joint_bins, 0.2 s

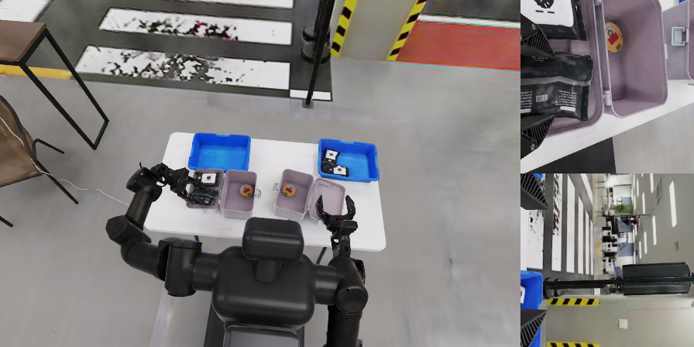R joints 41 -4 -11 -141 -14 5 9, 400 -261 302, 99 10 2, 10 -99 -4, 104. L joints -27 55 -30 -66 14 -19 -86, 407 315 117, -7 -71 -70, -99 12 -2, 65. Camera -131 18 1343, 49 3 -87, 9 -100 2

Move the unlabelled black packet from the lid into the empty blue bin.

128 128 128 128 128 128 128 255 130 140 132 107 137 143 127 116
